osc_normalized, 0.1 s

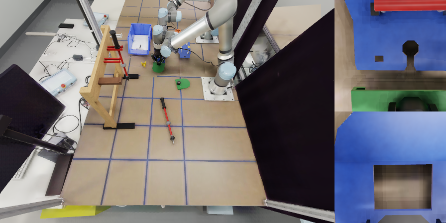R 483 -142 32, 1 0 -100, -99 12 -1, 67. L 510 114 40, 0 -1 -100, -99 12 0, 30. Camera 453 1085 914, -2 -47 -88, -100 -1 3

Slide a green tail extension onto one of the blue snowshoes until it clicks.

[0.000, 0.000, 0.000, 0.000, 0.000, 0.000, 0.37, -0.001, 0.002, 0.003, 0.000, 0.000, 0.000, 1.00]
